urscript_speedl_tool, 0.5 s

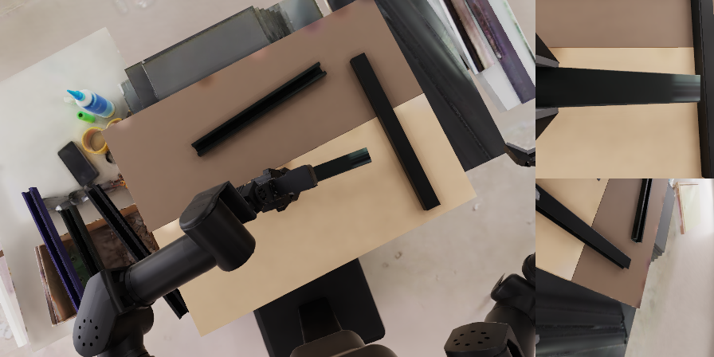R 491 702 144, -63 58 52, 64 0 77, 107. L 34 818 21, 48 86 19, 35 1 -94, 37. Camera 919, -3 100 4, 100 3 0

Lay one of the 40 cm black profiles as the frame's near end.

speedl(in_tool([0.000, 0.000, 0.000, 0.00, 0.00, 0.00]), a=5) # right
rq_move(0) # right
speedl(in_tool([0.105, 0.147, 0.054, -0.04, 0.16, 0.14]), a=5) # left
rq_move(255) # left
